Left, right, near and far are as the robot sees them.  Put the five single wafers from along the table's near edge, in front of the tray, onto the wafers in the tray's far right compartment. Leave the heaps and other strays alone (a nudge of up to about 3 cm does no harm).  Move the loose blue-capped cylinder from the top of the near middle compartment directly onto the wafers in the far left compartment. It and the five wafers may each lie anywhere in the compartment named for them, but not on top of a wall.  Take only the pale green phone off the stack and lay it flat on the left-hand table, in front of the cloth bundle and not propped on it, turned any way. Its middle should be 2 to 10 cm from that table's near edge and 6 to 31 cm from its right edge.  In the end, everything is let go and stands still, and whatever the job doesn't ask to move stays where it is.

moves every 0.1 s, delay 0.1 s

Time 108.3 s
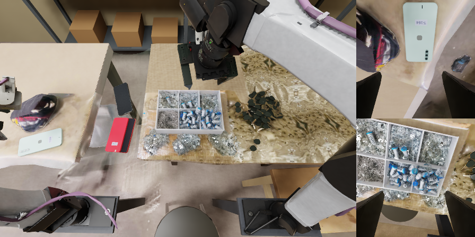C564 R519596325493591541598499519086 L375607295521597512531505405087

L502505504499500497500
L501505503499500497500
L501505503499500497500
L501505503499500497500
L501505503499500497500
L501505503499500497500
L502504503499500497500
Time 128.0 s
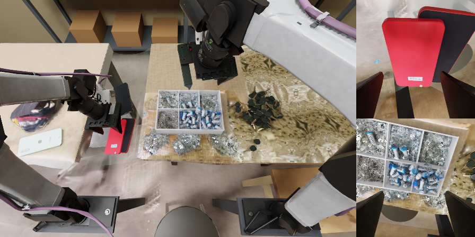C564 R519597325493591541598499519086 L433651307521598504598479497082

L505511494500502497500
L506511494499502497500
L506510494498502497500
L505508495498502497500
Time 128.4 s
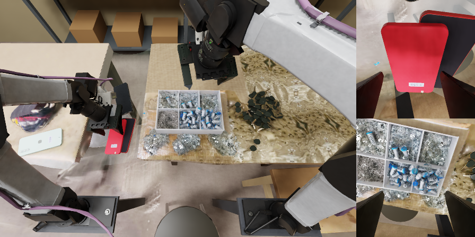C564 R519597325493591541598499519086 L433655307521598506598479497082

L505508494498502497500
L506508495499502497500
L506507495498502497495
L505506494498502498495
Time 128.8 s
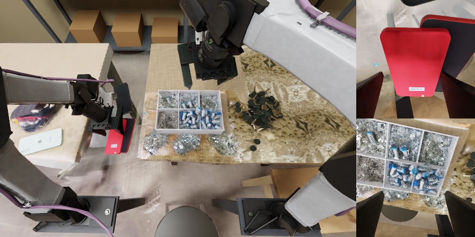C564 R519597325493591541598499519086 L434657307522597506598478497081

L505505495498502498495
L505504495
L505503495499502498460
L504503495499502498460
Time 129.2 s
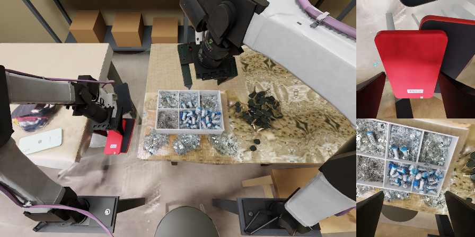C564 R519597325493591541598499519086 L434657307522597505597478497073

L504503495499502499460
L504503495499502499460
L504503495499502499460
L504503495
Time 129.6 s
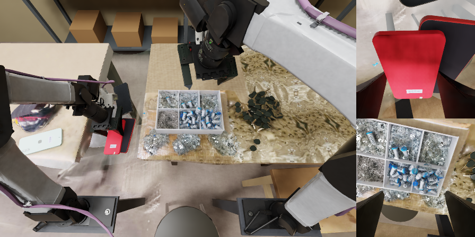C564 R519597325493591541598499519086 L434657307523597505597478497071

L504503495
L504503495
L504503495
L504503495
L504503495
L504503495
L504503495
L504500495
L504497496
L508496497
L512495499
L516494501
L518493503
L516494504
L514494505
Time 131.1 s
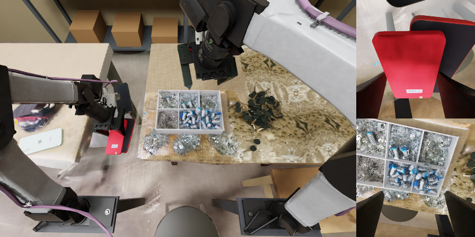C564 R519597325493591541598499519086 L436657307522597504597478495072

L514494506
L515493508
L514496508500501498490
L512498508
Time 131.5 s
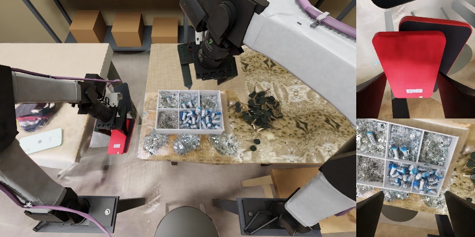C564 R519597325493591541598499519086 L439656307522598503597478495071

L509499507
L508499506
L508499505
L507499505
L507499505
L507499505
L507499505
L507499505
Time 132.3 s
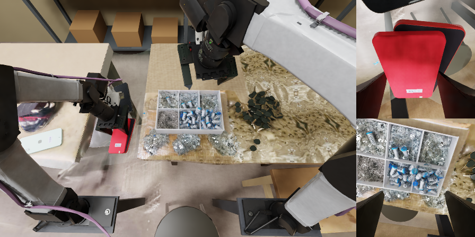C564 R519597325493591541598499519086 L440656308522597503597478494071

L506499504
L506499503
L506499503
L506499503500500498514
L506499503
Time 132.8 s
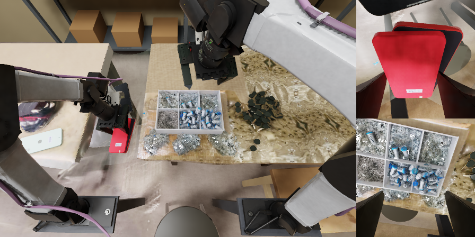C564 R519597325493591541598499519086 L440656308522597503597478494071

L506499503500500498496
L504498504501500498487
L503497505501500498493
L503497504
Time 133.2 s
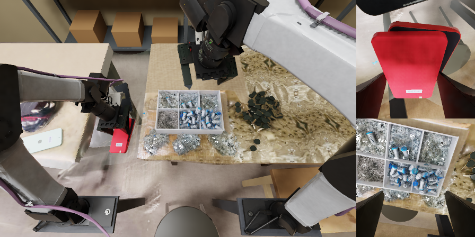C564 R519597325493591541598499519086 L441657308522597502597478495072

L503497505
L503497505
L503497505
L503497505
L503497505
L503498504
L502498502
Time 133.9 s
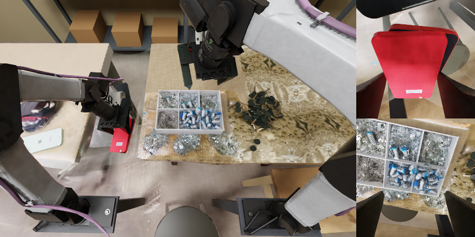C564 R519597325493591541598499519086 L441656309523597503597477495072

L501499500501500500513
L500499501501500500513
L500499500501500500508
hold
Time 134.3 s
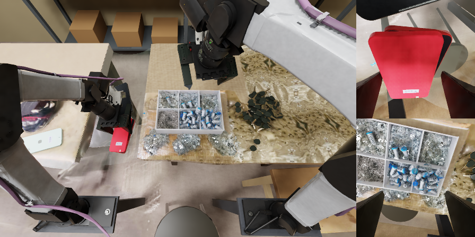C564 R519597325493591541598499519086 L442656309524597503597476495084

hold
L498499500
L498499500
L498499500
L498499500
L498499500
L498499500
L498499500
L498499499
L498500499
L498499499
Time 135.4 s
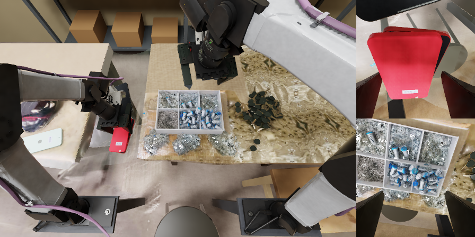C564 R519597325493591541598499519086 L442656309525597504597475495084

L498499499
L498499498
L498499498
L498499498
L498499498
L498499498
L498500498
L498499498
L499500498
